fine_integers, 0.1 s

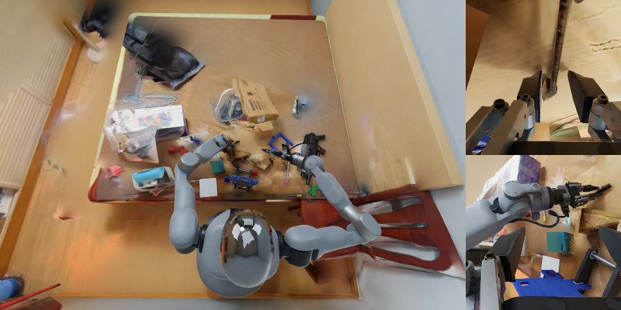R 495 -136 325, 37 79 -48, 23 -58 -78, 74. L 656 63 14, 38 -33 -87, 77 64 9, 29. Camera 68 44 1454, 32 2 -95, 8 -100 1
49517,-13616,32509,-21227,-335,-5493,7445,65588,6308,1367,11466,23673,-1895,2885

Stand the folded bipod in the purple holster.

49516,-13610,32508,-21226,-336,-5493,7466,65521,6216,1320,11554,23637,-1871,2424
